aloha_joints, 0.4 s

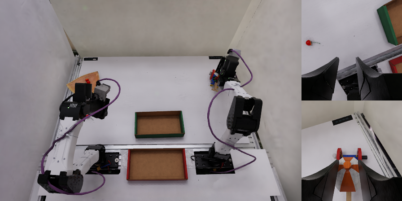R joints -9 100 68 12 12 5, 510 -415 164, 88 -34 -33, -37 -93 -1, 39. L joints -4 54 63 -66 11 17, 198 270 188, 52 -23 -82, -40 -92 0, 36. Camera -181 18 937, 51 1 -86, 0 -100 -1
[-0.072, 0.941, 1.103, -1.157, 0.200, 0.290, 0.41, -0.163, 1.747, 1.186, 0.215, 0.205, 0.093, 0.45]

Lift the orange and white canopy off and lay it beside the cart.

[-0.072, 0.941, 1.103, -1.157, 0.200, 0.290, 0.41, -0.157, 1.748, 1.187, 0.214, 0.212, 0.089, 0.23]
